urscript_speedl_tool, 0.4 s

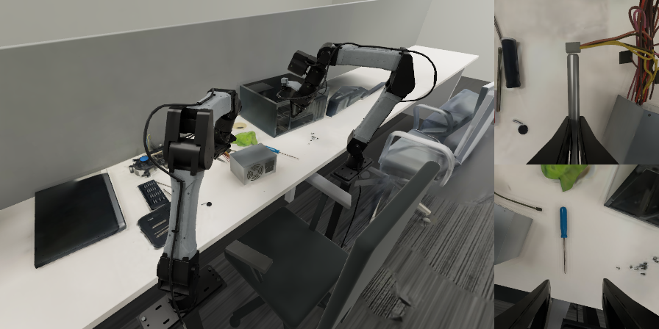R 195 445 915, -28 95 17, 54 1 84, 49. L -115 524 730, -28 94 19, 63 3 77, 9. Camera 647, 0 61 79, 100 0 0

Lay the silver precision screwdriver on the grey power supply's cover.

speedl(in_tool([0.000, 0.000, 0.000, 0.00, 0.00, 0.00]), a=5) # right
rq_move(125) # right
speedl(in_tool([-0.029, 0.093, -0.012, -0.33, 0.01, 0.91]), a=5) # left
rq_move(255) # left
